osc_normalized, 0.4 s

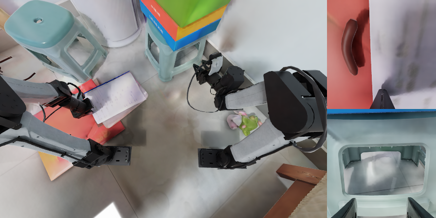R 434 -157 205, 85 49 -19, 50 -86 0, 47. L 219 426 33, -1 -2 -100, 58 -81 1, 0. Camera 65 15 683, 27 -1 -96, 3 -100 2

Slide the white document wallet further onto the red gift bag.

[0.000, 0.000, 0.000, 0.000, 0.000, 0.000, 0.01, 0.030, 0.029, 0.044, 0.003, 0.000, 0.000, 0.46]
